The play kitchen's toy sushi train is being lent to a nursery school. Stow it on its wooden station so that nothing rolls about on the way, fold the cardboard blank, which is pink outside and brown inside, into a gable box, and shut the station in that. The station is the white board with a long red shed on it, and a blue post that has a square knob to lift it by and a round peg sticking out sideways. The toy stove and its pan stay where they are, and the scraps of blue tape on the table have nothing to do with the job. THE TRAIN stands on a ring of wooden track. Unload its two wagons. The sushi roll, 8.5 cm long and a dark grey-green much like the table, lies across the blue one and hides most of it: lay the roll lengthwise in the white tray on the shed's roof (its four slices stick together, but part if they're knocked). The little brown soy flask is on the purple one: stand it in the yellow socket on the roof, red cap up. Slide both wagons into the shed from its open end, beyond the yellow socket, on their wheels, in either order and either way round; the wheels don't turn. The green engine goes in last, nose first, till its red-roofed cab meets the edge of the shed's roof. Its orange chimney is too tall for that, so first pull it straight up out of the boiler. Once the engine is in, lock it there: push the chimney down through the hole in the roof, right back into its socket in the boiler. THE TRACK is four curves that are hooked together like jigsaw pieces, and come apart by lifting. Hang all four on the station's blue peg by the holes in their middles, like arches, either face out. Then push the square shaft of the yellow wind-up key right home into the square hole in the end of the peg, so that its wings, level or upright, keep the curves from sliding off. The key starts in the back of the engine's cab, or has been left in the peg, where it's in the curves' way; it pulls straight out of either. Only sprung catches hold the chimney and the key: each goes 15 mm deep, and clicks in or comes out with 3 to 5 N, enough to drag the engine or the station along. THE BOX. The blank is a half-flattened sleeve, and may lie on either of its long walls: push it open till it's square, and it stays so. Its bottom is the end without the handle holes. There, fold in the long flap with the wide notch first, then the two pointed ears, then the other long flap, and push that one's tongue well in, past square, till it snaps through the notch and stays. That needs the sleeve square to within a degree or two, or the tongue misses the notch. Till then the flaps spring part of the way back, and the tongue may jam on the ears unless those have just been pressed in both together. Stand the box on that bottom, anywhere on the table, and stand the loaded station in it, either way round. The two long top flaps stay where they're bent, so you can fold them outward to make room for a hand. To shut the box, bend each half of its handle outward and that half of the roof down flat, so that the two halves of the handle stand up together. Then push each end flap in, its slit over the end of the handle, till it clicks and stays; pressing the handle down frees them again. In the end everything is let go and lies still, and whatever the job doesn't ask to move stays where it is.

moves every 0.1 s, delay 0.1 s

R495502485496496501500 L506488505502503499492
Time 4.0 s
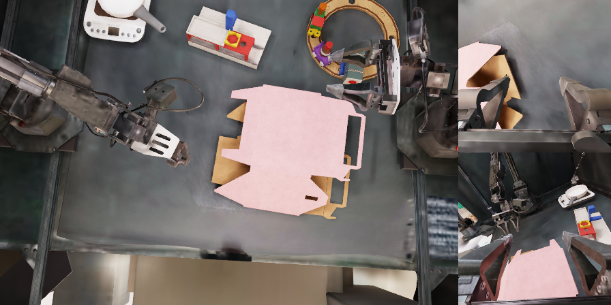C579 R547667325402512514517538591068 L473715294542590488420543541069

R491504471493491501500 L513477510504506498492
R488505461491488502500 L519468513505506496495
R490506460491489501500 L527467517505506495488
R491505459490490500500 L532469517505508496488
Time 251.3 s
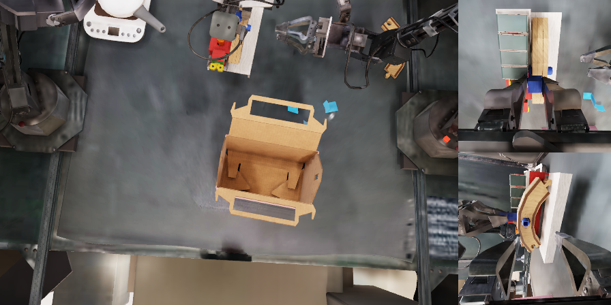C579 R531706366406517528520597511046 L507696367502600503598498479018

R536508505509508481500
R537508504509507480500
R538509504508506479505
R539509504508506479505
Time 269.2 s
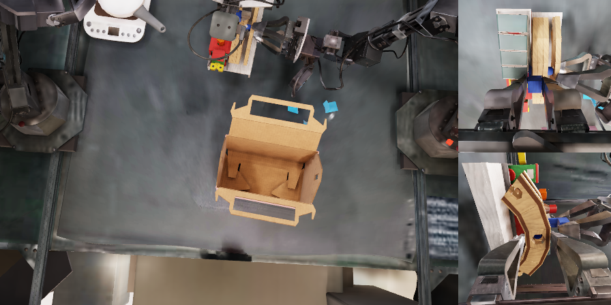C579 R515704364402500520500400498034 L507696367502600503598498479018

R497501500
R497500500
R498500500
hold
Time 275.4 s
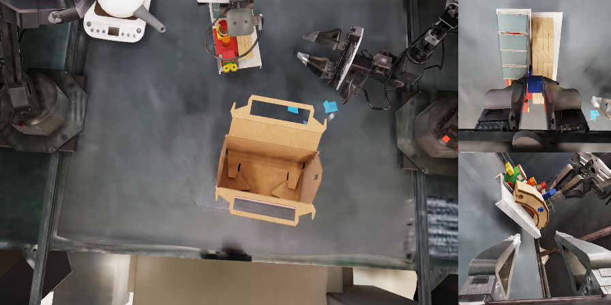C579 R543706356405502531513413547047 L506697370502600502599498517018

R503511490477506501500 L501508507498481500490
R503512490478506501500 L500508508498480500490
R503511491478506502500 L501507508498480500490
R504512492478506502500 L501508508498480500490
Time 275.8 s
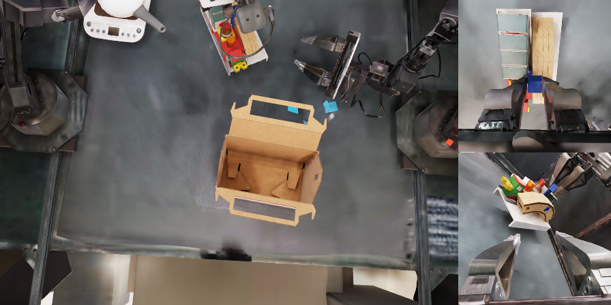C579 R542708354407505536522429568047 L506698372502600501592498540018

R505512492478506502500 L501508508498481500490
R505513492478506501500 L501508507498481499490
R505513492478507501500 L501507508499481499490
R505512493479507502500 L500508508498480500490
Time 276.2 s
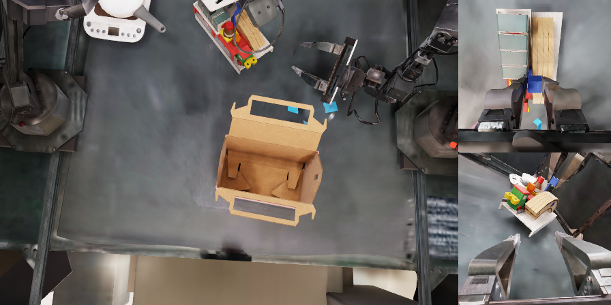C579 R541710352409509540531452582047 L506700374502600500579498561018

R504509492480507504500 L500509507498480500490
R504510493480508504500 L500509508498480500490
R504511493480508503500 L499512507498481500490
R504512493480508503500 L498516506498482501490
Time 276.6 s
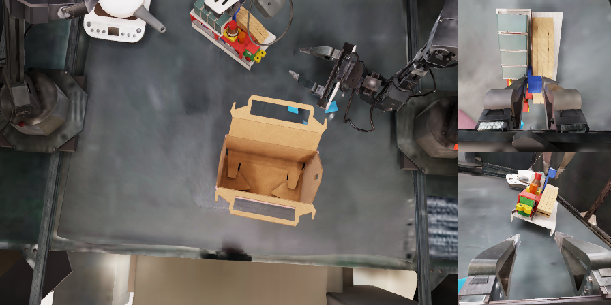C579 R540712350412513545542477588047 L506701376502600499562499578018

R504511495480508504500 L499520502498489501490
R503510495481508505500 L500524498498497501490
R495510501489504502500 L499520497
R487510506497500498500 L498517497499501502490
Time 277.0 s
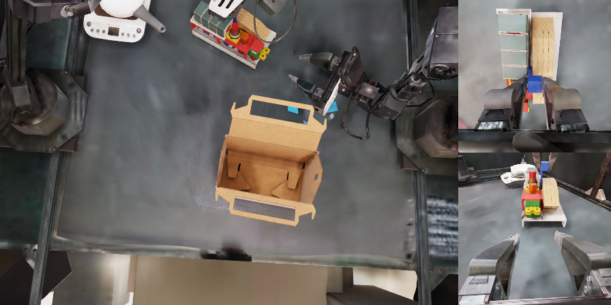C579 R540715348415517549550502587047 L506705376503600499553500585018

R490507507 L498512498
R492506509 L499509498
R491506509 L499509499
R490505509 L498509499
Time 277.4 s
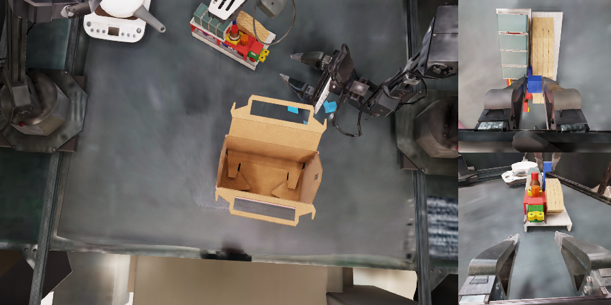C579 R535716350414518548549503587047 L506707376503600499553500585018

R495505507 L498508499
R496504506 L499506500
R496504506501501499500 L499505500
R495502507 L500505500
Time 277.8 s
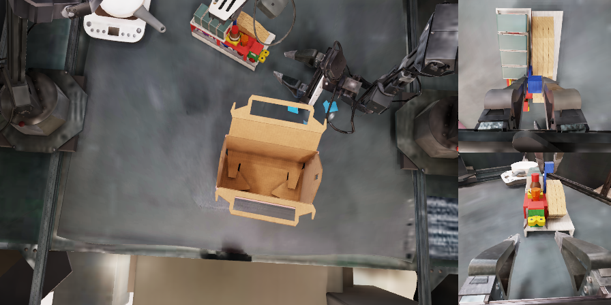C579 R532717352414518548549503587047 L506707376503600499553500585017

R496502507 L500504501
R496503507501501500500 L501504501500500500490
R496502507 L501502501
R498502505 L501502501
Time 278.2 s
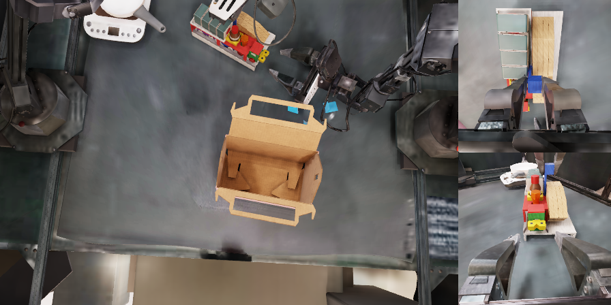C579 R530717353414517549550503587047 L506707376502600498553500585017

R501502504 L502502500
R503502504 L501503501
R503502504 L501502501
R503502503 L501502501
R503502503 L501502501
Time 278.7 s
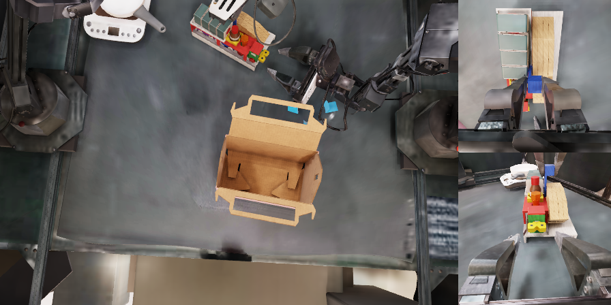C579 R529717353414517549550503587047 L506707376502600498553500585017

R503502502 L501502501
R501502501 L501502501
R501502500 L501502501
L502502501
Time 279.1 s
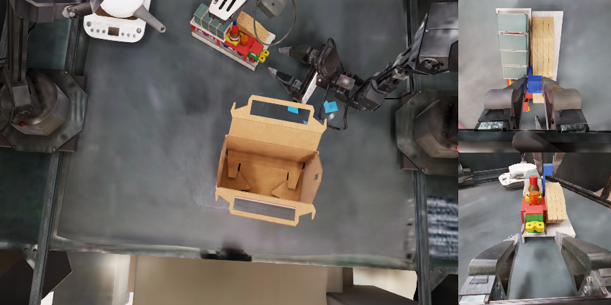C579 R529717354415517549550503586047 L506707376502600498553500585017

L502502501
L501502501
L501502501
R497502501 L500506500500500500490
R492504502499500498500 L497511499499500501490
R487503504 L498510499
R486502505 L498510500
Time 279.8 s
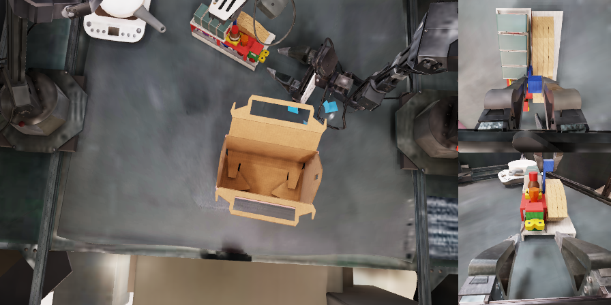C579 R528719354415519549550502586047 L506707376503600499553500585017

R485499506 L500507500
R485500506 L502505501500500501490
R487499505501500502500 L502505501
R490499504 L502506500
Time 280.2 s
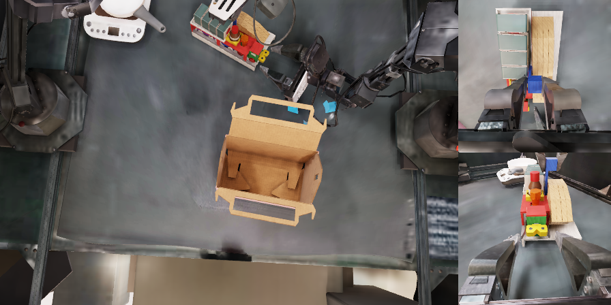C579 R524720356415520549550502586047 L506707376503600499553500585017

R492497502 L501505501
R495496502 L502505501
R496496501500500502460 L502505501
R497497501500500501460 L501506501
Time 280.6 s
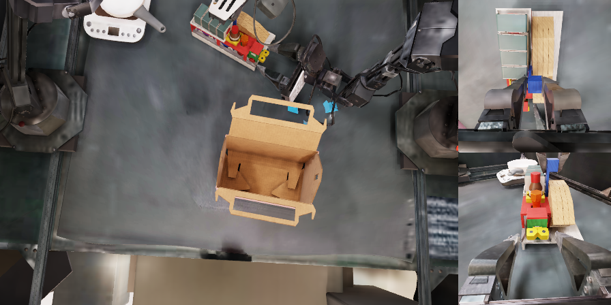C579 R523720357415519549550502586040 L506707376503600498553500585017

R496496501500500502468 L502505501
R497497501500500501473 L502505501
R497496501500500502473 L502505501
R498497501500500501473 L501506501
